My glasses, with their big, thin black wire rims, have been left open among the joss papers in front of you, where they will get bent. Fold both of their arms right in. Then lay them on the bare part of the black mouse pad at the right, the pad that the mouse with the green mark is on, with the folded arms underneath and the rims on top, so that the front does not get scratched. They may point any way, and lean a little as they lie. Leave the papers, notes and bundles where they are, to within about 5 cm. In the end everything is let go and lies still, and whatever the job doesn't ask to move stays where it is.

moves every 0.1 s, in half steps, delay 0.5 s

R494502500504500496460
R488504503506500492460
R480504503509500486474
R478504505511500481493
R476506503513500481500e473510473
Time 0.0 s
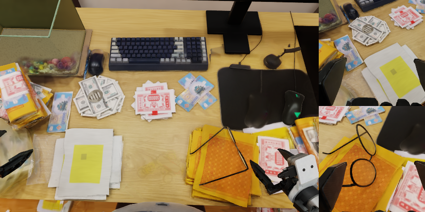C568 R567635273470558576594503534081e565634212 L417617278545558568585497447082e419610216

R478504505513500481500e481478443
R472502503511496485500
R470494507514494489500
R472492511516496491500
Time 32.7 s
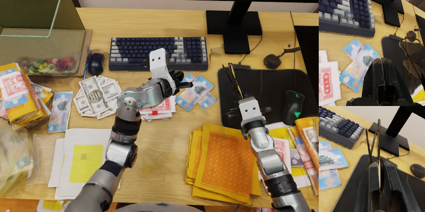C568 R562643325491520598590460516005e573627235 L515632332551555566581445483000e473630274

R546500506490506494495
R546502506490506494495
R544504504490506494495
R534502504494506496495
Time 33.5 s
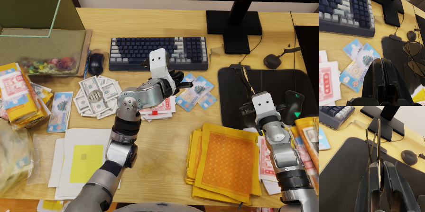C568 R574646326496534594588456519005e575623237 L515632332551555566581445483000e473630274

R524514499497506476495
R510512498503504474495
R500514496505504472495
R498514496503502478495
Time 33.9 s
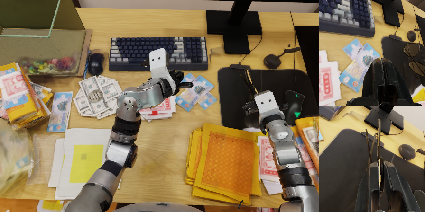C568 R578648326499538592586453520005e575622238 L515632332551555566581445483000e473630274

R498514496503502480495e492518496
R500516496503502482495e492520496
R502514496503502480495
R502514496501502482495
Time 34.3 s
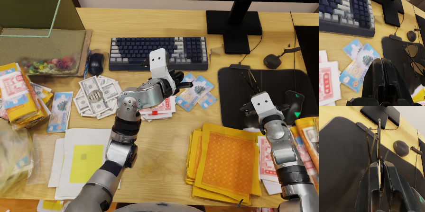C568 R580651326506539592579442519005e575622239 L515632332551555566581445483000e473630274

R502516496501504482495
R506512496499504488495
R506512496499504488495
R506514496499502488495
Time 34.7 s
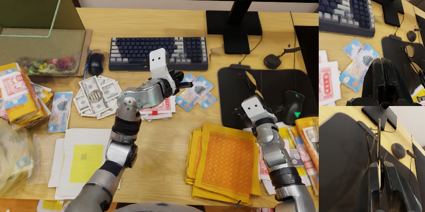C568 R577653326509535593572433518005e573625239 L515632332551555566581445483000e473630274

R506514496499504488495
R508514496499504488495
R508514496500504490495
R508514496498502490495
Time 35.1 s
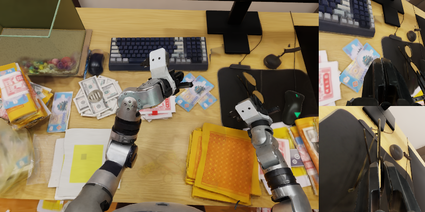C568 R576654326512532594566427517005e573627239 L515632332551555566581445483000e473630274

R508514496498502490495
R508514496497504488495
R508514496500504490495
R508514496498504490495
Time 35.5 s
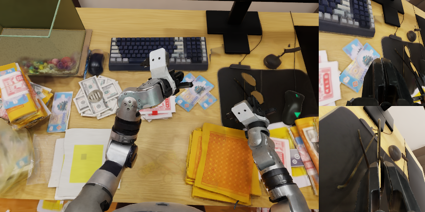C568 R575656325514529595561422515005e572627239 L515632332551555566581445483000e473630274

R508514496498504490495
R508514496498504490495
R508514498498504490495
R508514498498502490495
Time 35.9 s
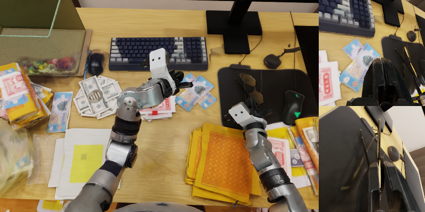C568 R574657325515528595557419515005e572628239 L515632332551555566581445483000e473630274

R510512498498504494495
R510510498
R510508498
R510508498
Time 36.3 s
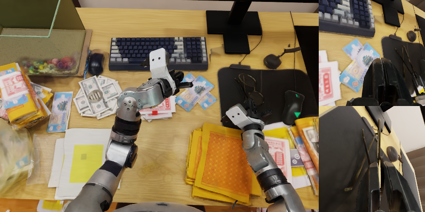C568 R574658325516526595553416514005e571629239 L515632332551555566581445483000e473630274

R510508498
R510508498
R508506498
R506504498
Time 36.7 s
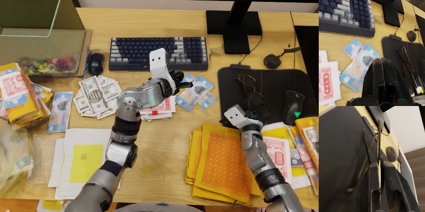C568 R573658325517524596551415513005e571630239 L515632332551555566581445483000e473630274

R504502498
R502502498
R502502500
hold
hold
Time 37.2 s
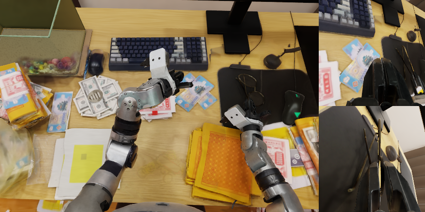C568 R574659325518525595550414513005e571630239 L515632332551555566581445483000e473630274

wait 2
R500502500500498500540
R500502500500498500540
R496490502504498500540
R492486506506498500533
R496488504504500500520
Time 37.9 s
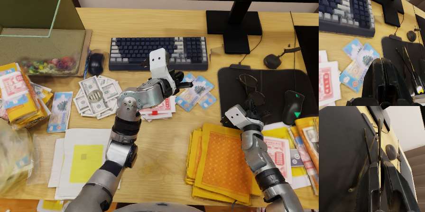C568 R575659325518525595550414513005e571630239 L515632332551555566581445483000e473630274

R500492504504500498508
R498494502
R498496502
hold
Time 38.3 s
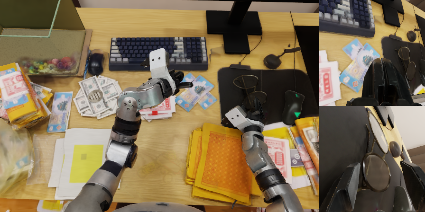C568 R575661324518528594550415516053e571630239 L515632332551555566581445483000e473630274

hold
hold
hold
hold
